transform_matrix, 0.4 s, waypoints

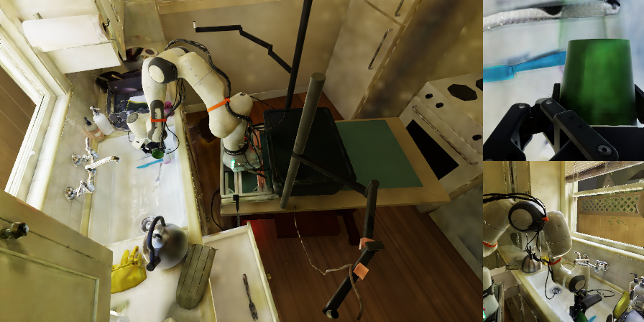R 489 -162 107, -9 -9 -99, -98 -19 11, 69. Camera -10 757 1273, -3 -58 -81, -100 4 0
matrix: 0.199 -0.976 -0.089 0.489 -0.977 -0.191 -0.091 -0.162 0.072 0.105 -0.992 0.107; gripper: 0.069

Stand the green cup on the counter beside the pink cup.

matrix: -0.144 -0.989 0.029 0.465 -0.984 0.146 0.105 -0.184 -0.108 -0.013 -0.994 0.207; gripper: 0.029
